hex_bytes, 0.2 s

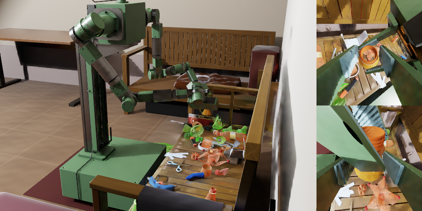R 275 668 1722, 30 72 63, 92 -5 -38, 50. L 280 638 1731, 38 66 -64, -66 -30 -69, 41. Base. Camera 916, 0 34 94, 100 0 0

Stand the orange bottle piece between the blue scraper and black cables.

800800800800800800776800800800800800800797800800800
